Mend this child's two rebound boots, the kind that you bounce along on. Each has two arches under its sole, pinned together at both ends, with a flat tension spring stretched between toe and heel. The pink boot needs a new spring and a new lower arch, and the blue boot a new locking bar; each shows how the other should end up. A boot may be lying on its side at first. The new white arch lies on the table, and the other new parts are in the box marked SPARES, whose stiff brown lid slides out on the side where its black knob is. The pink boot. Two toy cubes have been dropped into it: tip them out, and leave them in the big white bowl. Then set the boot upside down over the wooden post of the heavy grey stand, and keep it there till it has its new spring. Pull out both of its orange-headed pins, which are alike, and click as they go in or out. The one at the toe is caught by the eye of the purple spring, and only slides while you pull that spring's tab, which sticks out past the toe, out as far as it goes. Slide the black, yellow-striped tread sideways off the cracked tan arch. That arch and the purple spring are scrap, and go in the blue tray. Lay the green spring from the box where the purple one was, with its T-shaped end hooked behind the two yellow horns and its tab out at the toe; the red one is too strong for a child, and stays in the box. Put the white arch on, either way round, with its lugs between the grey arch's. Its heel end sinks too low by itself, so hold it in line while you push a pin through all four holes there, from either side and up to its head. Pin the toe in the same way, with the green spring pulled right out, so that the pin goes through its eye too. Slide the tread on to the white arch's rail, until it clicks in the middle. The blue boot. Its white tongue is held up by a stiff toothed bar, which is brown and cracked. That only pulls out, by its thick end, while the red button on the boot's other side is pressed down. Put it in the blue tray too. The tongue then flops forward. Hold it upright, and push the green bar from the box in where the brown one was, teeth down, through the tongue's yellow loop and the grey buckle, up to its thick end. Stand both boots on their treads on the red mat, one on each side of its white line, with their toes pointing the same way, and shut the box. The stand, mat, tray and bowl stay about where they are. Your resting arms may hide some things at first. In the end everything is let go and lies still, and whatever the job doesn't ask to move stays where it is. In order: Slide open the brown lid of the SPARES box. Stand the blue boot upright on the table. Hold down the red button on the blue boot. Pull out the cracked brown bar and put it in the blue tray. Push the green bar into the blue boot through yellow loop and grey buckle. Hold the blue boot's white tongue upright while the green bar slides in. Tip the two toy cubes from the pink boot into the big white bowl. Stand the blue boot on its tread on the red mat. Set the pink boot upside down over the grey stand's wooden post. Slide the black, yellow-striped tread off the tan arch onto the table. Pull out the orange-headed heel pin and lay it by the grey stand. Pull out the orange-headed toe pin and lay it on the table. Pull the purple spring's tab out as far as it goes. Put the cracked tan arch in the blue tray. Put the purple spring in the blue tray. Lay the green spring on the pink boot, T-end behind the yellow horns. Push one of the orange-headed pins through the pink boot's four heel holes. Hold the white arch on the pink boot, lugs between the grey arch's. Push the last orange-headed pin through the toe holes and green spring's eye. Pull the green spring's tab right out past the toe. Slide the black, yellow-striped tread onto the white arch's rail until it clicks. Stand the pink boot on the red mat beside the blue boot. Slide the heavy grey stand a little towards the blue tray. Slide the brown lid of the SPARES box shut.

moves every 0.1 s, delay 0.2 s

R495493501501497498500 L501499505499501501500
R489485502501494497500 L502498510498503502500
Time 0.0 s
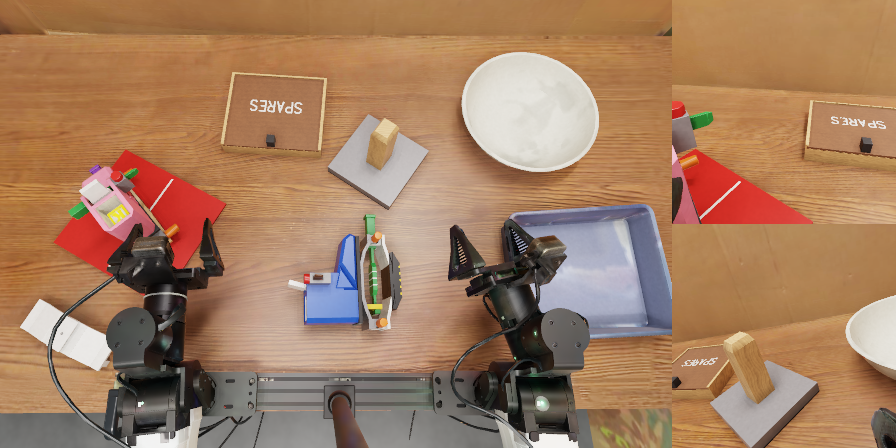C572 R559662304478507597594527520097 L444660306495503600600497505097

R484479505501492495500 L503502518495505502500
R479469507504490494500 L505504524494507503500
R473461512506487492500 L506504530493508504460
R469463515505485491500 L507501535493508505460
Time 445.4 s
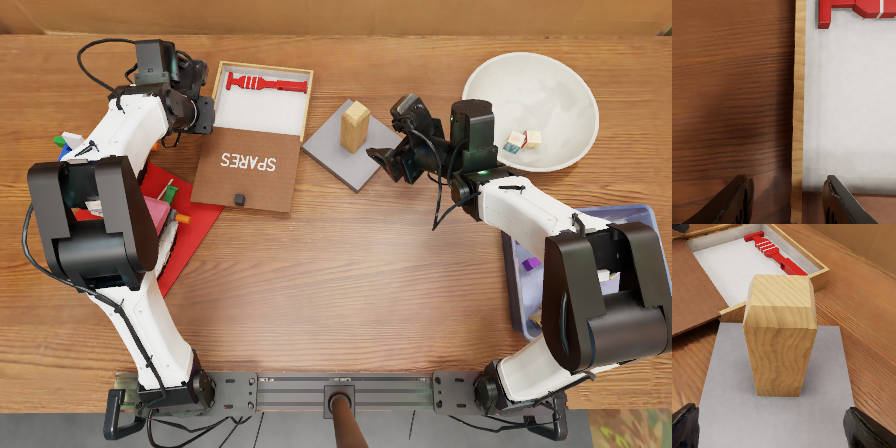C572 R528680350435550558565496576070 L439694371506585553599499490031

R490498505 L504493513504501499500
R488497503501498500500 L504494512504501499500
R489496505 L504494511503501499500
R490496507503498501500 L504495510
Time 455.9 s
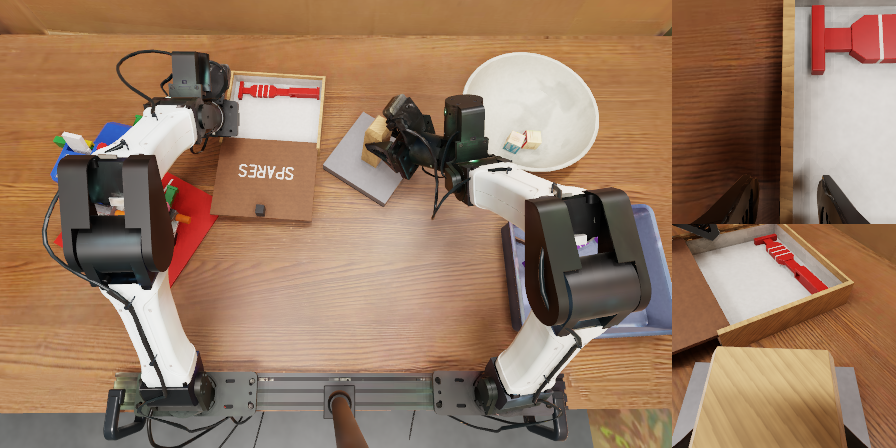C572 R525687355429549551556495583042 L449698374505582558600499493026

R511502496498502499490 L498485492500500500500
R512505495497502498490 L498485491
R512505495497502498490 L498485493
R512504495498502499490 L498485495
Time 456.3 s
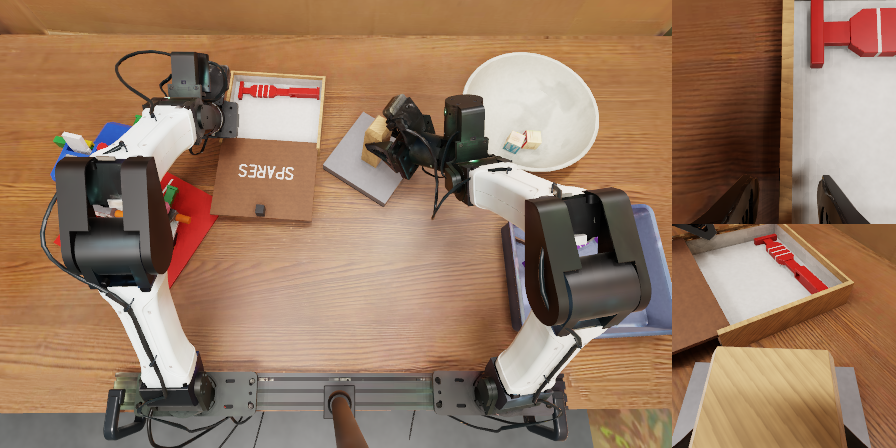C572 R525687355429549551556495583042 L449698372505582557600499493026

R512504495498502499490 L499486495
R512504495497502498490 L499487495
R512505494497502498490 L499487495
R512504495498502499490 L499488498
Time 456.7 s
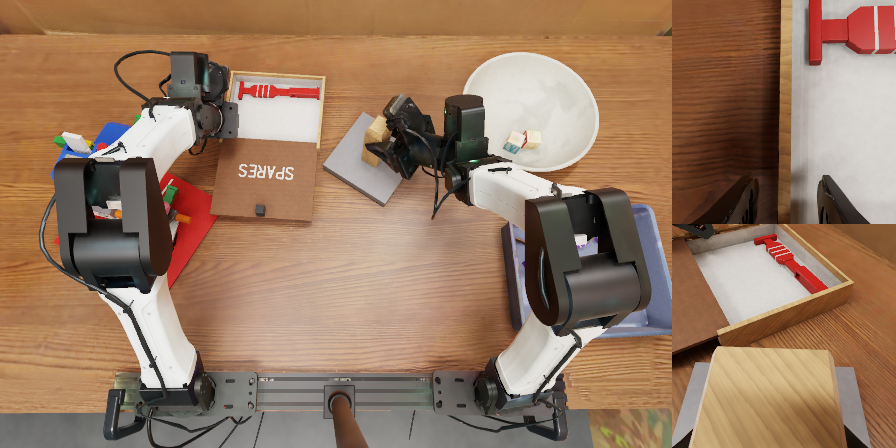C572 R525687355429549551556495583042 L450697372505582556600499493026

R512504495498502499490 L499493499
R512504495497502498490
R512505494497502498490 L499503498
R512504495498502499490 L499502499
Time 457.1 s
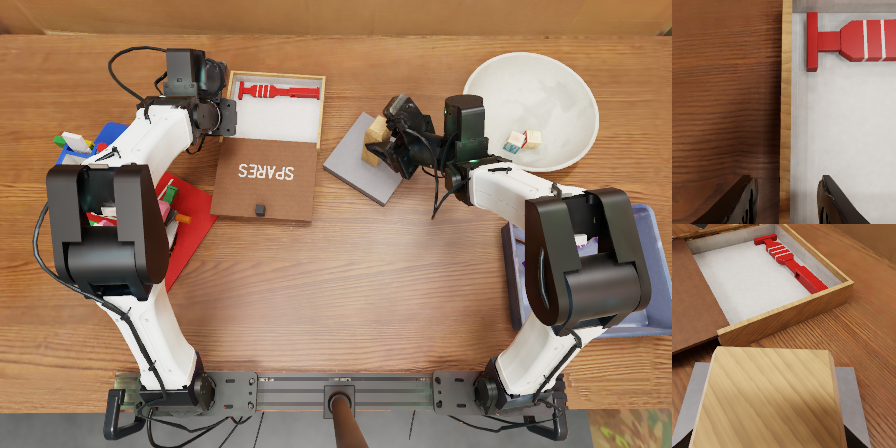C572 R525687355429549551556495583042 L450694371505581558600499493026

R512504495498502499490
R512504495497502498490
R517507496496504498490
R522507499497506498490
R526510499496507497490
R530513498495508496490
R536517496493509496490
R541521495492511495490
R541520495492511495490
R540520495492511495490
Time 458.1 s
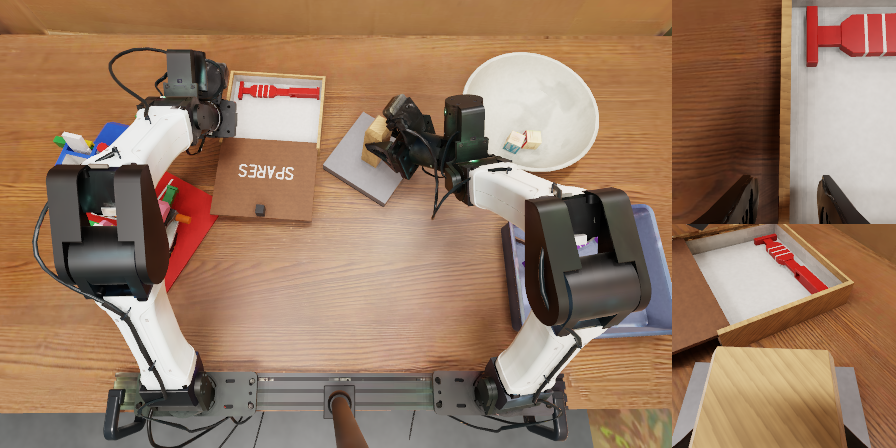C572 R525687355429549551556495583042 L450694371505582558600499493026

R539520495492511496490
R538520496492511496490
R522509496495506498490
R506497497498501501490
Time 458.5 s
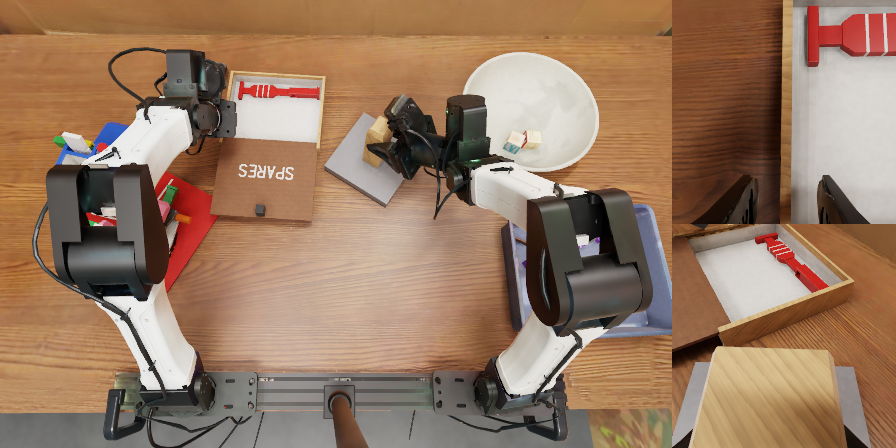C572 R526687354429549550555495583042 L449694371505582558600499493026

R508499497
R510502496498502500490
R511503496497503499490
R511503495497503499490
R511503495497503499490
R511504495497503499490
R511503495497503499490
R511503495497503499490
R511503495497503499490
R510503495497502499490
R511501495498502500490 L504504507500504499474
R511498496 L509507514500509498474
R506500498499501500490 L511503521502513497493
R500500501500500500490 L513500524504516497500
R501500501500500500529 L515495528506519497500
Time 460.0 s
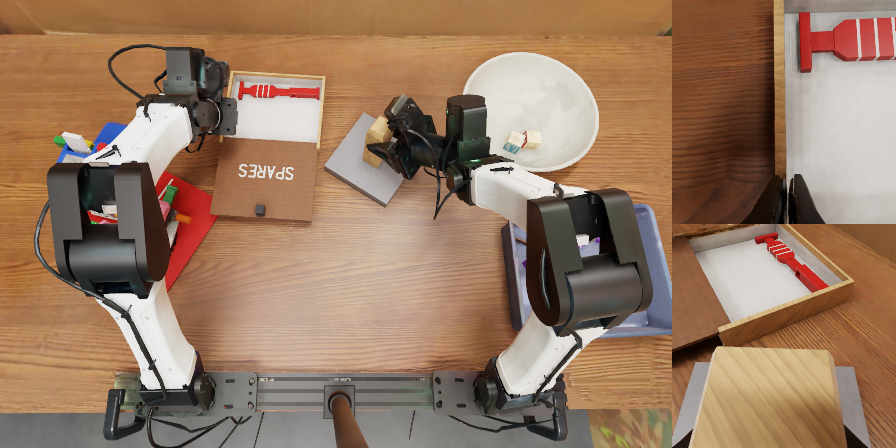C572 R526687354429549550555495583042 L451694373508581558599498489000

R501500500500500500529 L517491532507522498500
R509495497501501500524 L518490534508524497500
R516489494 L519490534509525497500
R521485488502500500500 L519492533509524496500
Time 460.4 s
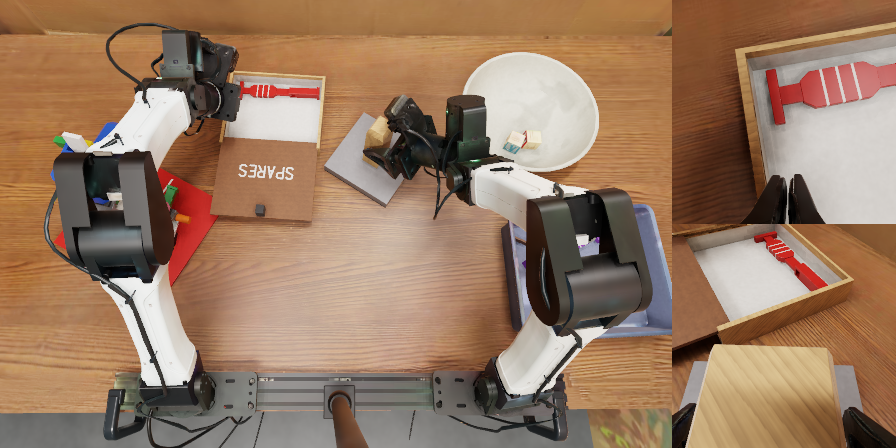C572 R526687354429549551556495583069 L454691381521577560596496471000

R524480484503499500500 L519493532508523496500
R522476476505497501500 L519502525505516498500
R521477471506495501500 L518511518502509500500
R514484462509493500500 L513509510501504501500
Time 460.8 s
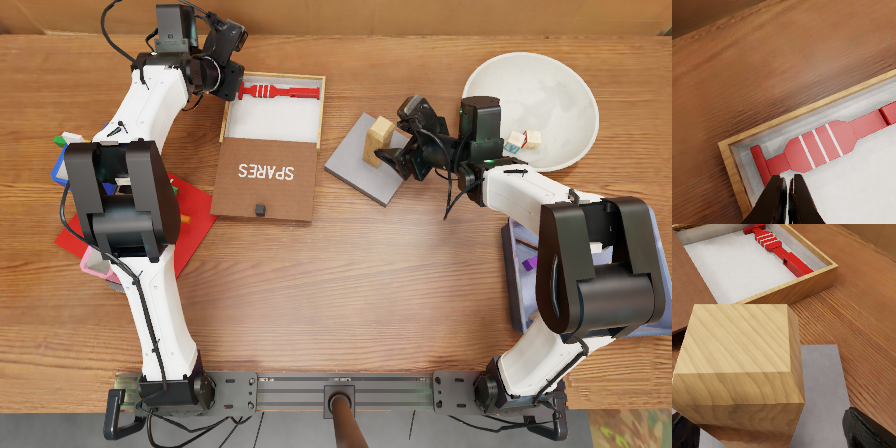C572 R532686353432551552559496581069 L458687391537571560587496451000

R507490458514491499500 L507503508501501501500
R493496454515489498475 L506500506
R483499454515488496475 L506500506
R479500456513488496488 L506503504
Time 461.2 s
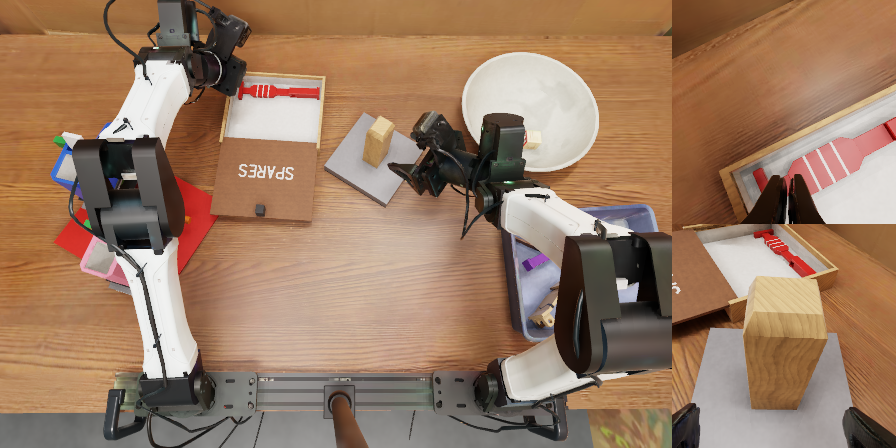C572 R537683343431546555556487582057 L459687394539570560585498448000

R476500457512487496500 L506504504
R478501463510489496500 L506504504
R477501466508490496500 L506504504
R473501468506490496500 L506505503
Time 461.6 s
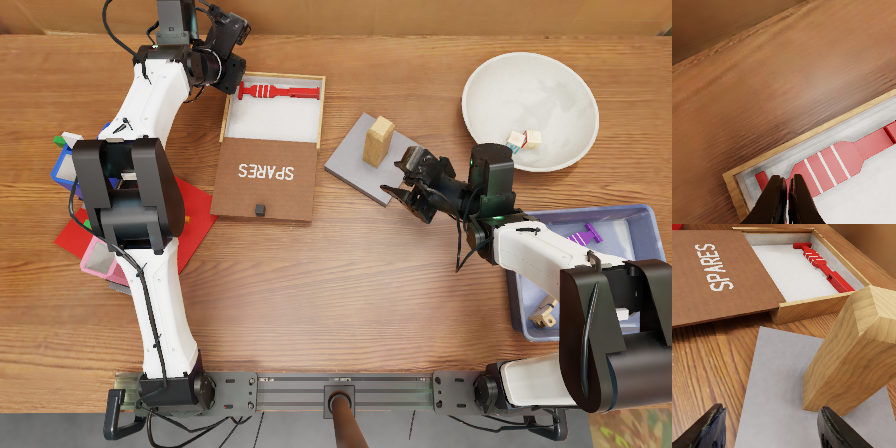C572 R530683333426544552547478585045 L459687395539570560585498448000

R472501470505490496500 L504506501
R469501477503491496500 L501505500
R468500484501491497500 L499502500
R466500488499491496500
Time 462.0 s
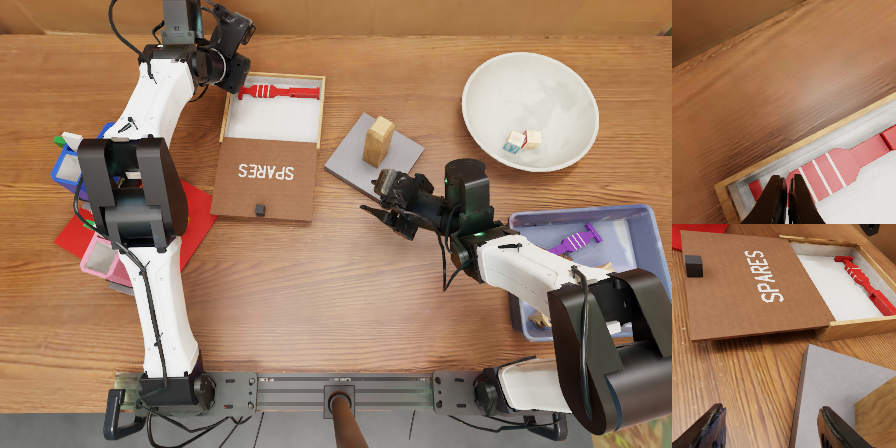C572 R519685324422545544536474590045 L461688395539570559585498447000

R464499492498492496500
R462499494497492495500
R462500496495492495500
R462500500494493494500
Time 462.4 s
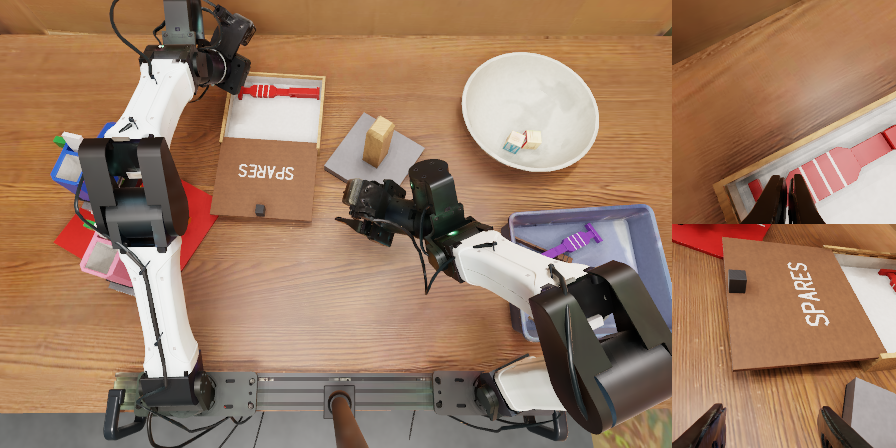C572 R508686321421550535526476594045 L461688395539571560585498447000

R462498502494493494500
R461497504493493493500
R463497505493493494500
R473496505496495497500
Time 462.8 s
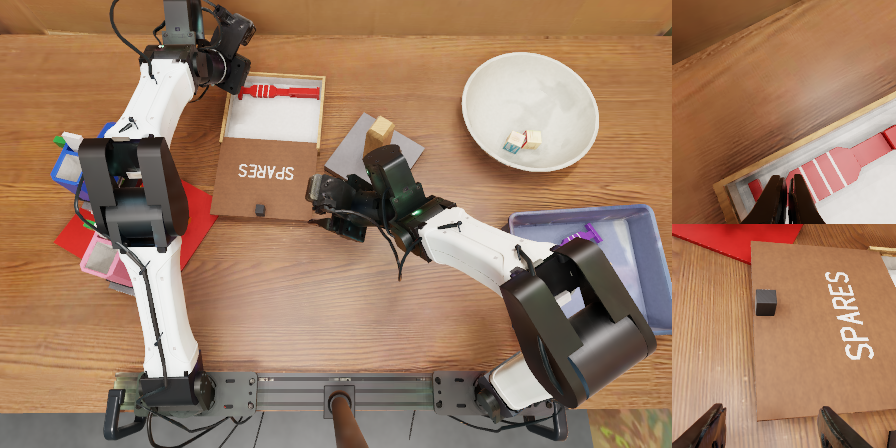C572 R496688320423560522516485598045 L461688395539571560585498447000

R478497505496496497500
R481499504495496495500
R479499505496495495500
R482498504497495497500
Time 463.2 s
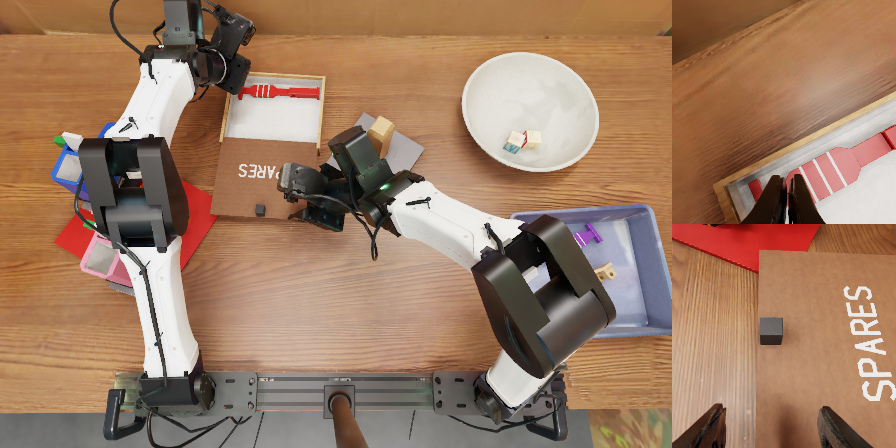C572 R488688322427567513510492599045 L461688395539571560585498447000

R487501502498497499500
R491503500
R493505497498499500500
R494503497
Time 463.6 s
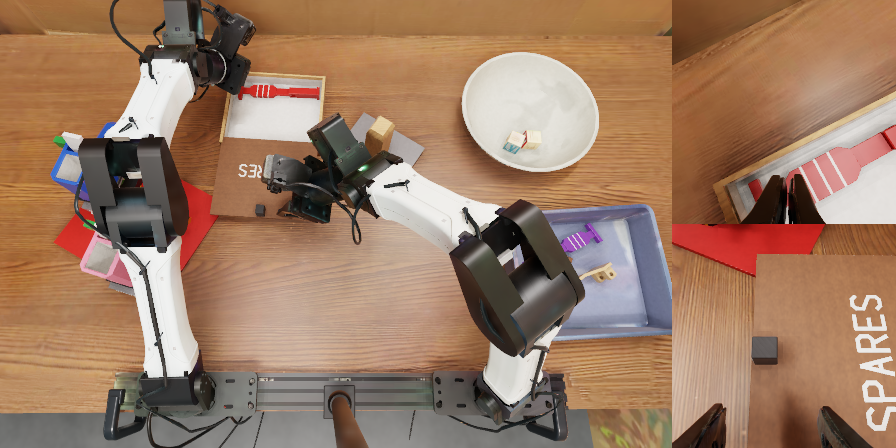C572 R483689324430571508508497600045 L461688395539571560585498447000

R492500499
R490498500501498502500
R488497500502497502500
R490497500502497502500
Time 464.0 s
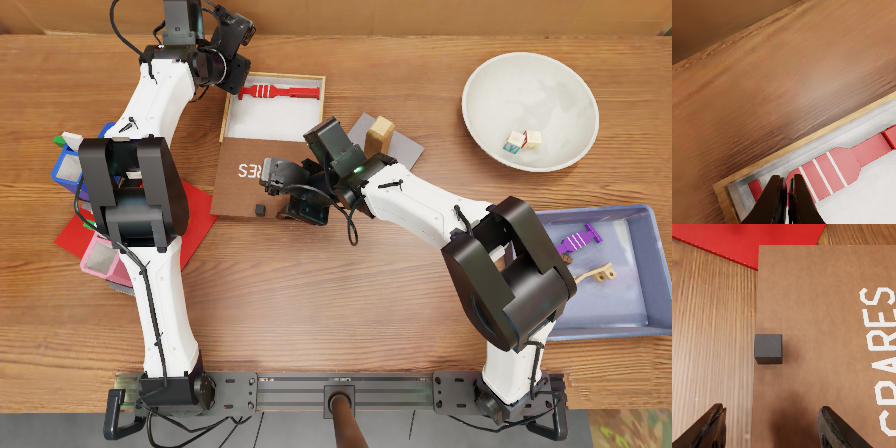C572 R482692323431572506508499600045 L461688395539571560585498447000

R493496500502498502500
R495495500502498502500
R495495500502498502500
R495495499501498502500
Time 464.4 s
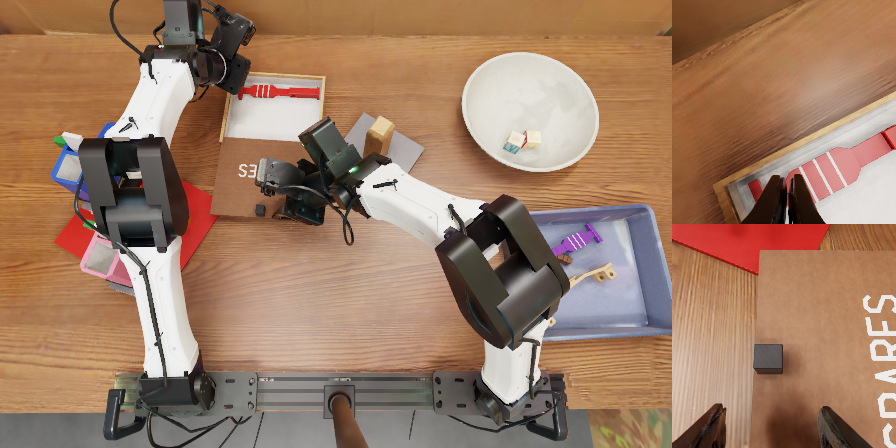C572 R481692324431572506507499600045 L461688395539571560585498447000

R495495499501498502500
R496496499
R497497499
R498498499
R498498499
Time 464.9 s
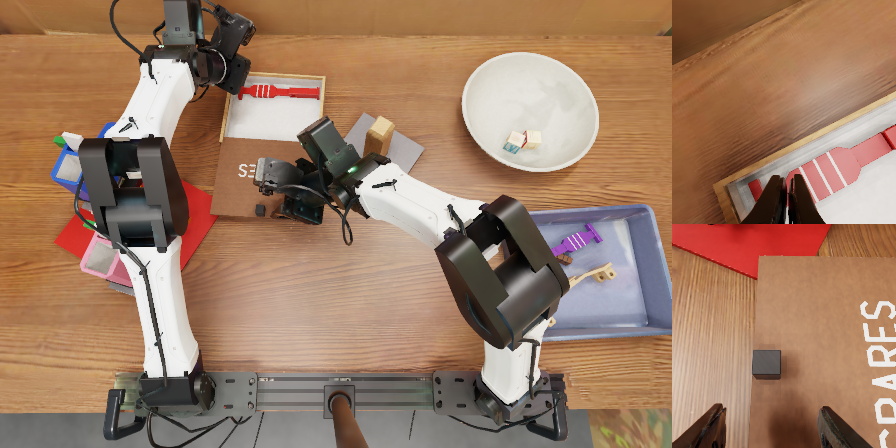C572 R480692324430571507507498600045 L461688395539570560585498447000

R499499499
hold
hold
hold
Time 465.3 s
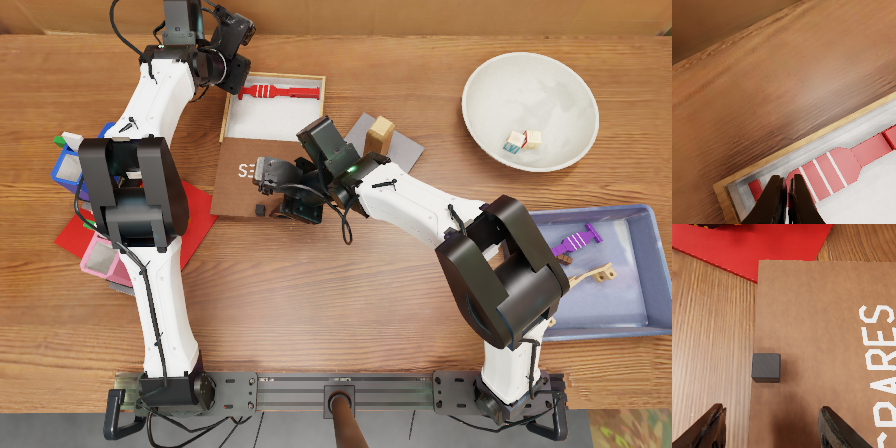C572 R480691324430571506506498600045 L461688395539570560585498447000

hold
hold
R497503499 L502502502
R493505499 L503505504
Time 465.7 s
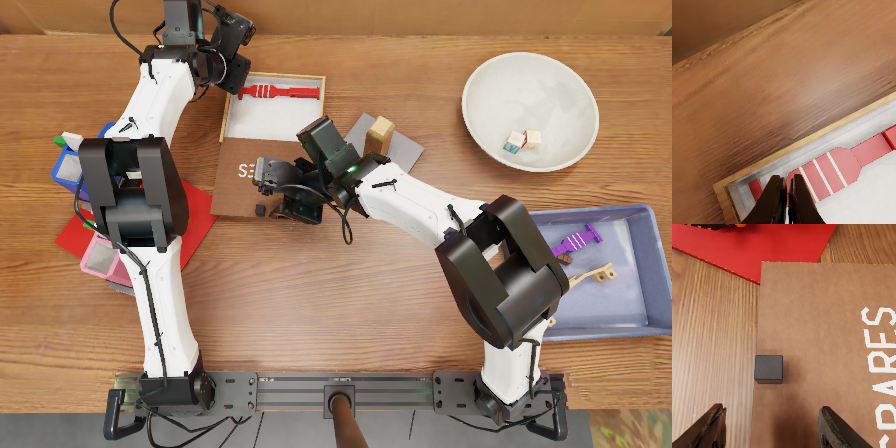C572 R479691324429571506506498600045 L461688395539570560585498447000

R489509499 L504509508
R487511499 L506513511
R492508500 L506512510
R494508501499503499500 L507509511
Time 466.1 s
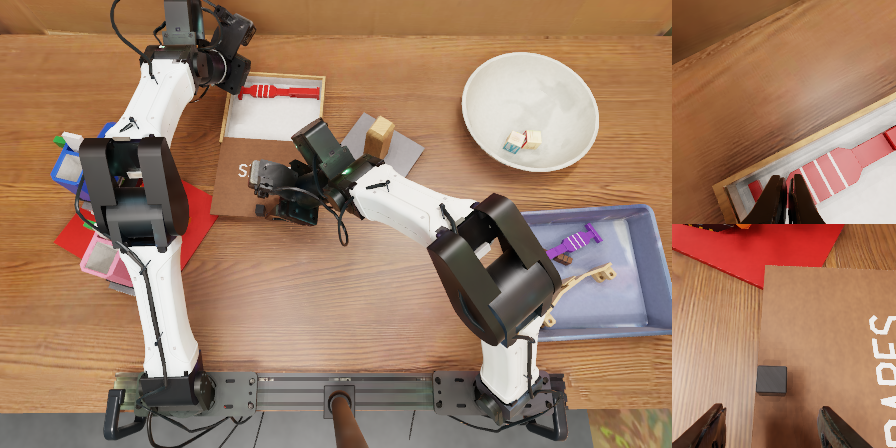C572 R477693323429570505504497600045 L461689396539571559585498447000

R494507504499503499500 L506505512
R493508504499503498500 L505504513
R494509503499503498500 L505506511
R496507503500504498500 L504505510
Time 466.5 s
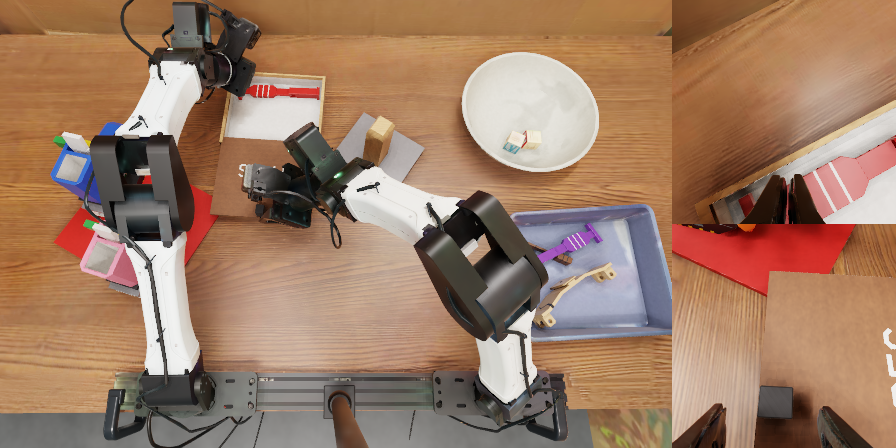C572 R474696323428570504502497600045 L462693397539571559585497447000

R496506504500504499500 L504505511
R496506504500504499500 L504504512
R496507504500504498500 L504504511
R498505503499503498500 L504503508
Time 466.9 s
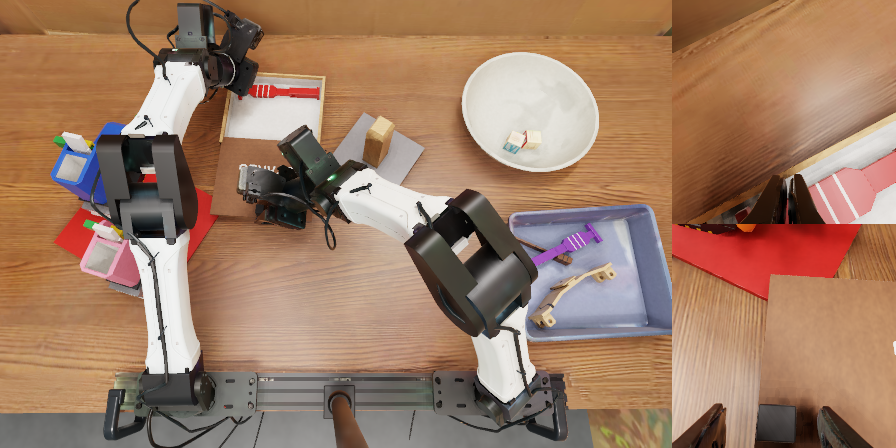C572 R471697323428569504502497600045 L463695399539571559585498447000

R500503504500503498500 L503501506
R501501504500504498500 L503500505
R502501504500504498500 L502500505
R502501504499504498500 L502501503
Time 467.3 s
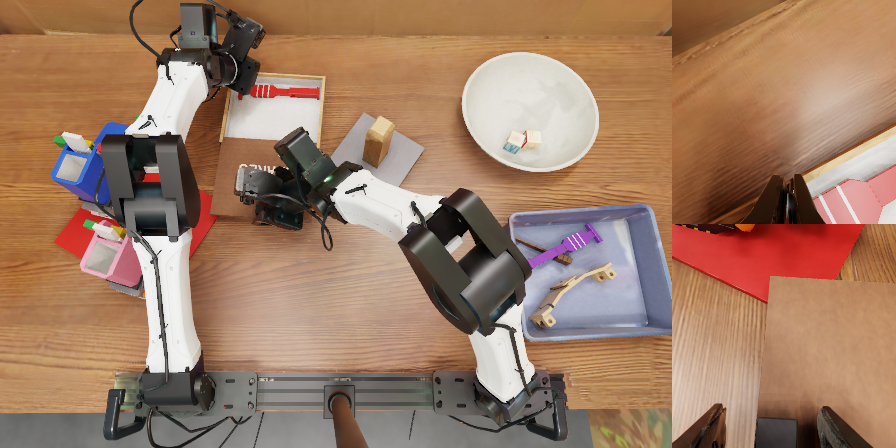C572 R470699323428569504502497600045 L464696400539570559585498447000

R502501503499504498500 L501502501
R502501503500503499500 L500502499
R502501502
hold
